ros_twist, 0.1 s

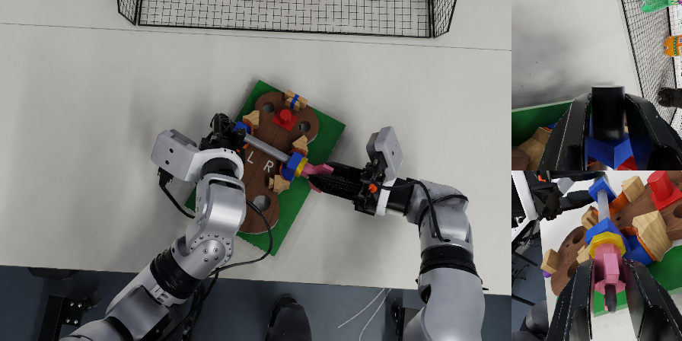R 329 -82 77, 12 97 -22, 76 -24 -60, 20. L 367 70 79, 77 23 -60, 64 -22 74, 23. Camera 144 -33 823, 22 5 -97, 21 -98 0

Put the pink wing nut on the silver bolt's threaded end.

right_twist: {linear: {x: -0.005, y: -0.002, z: -0.001}, angular: {x: -0.01, y: 0.03, z: 0.01}}
right_gripper: {position: 0.008}
left_twist: {linear: {x: 0.000, y: 0.000, z: 0.000}, angular: {x: 0.00, y: 0.00, z: 0.00}}
left_gripper: {position: 0.009}
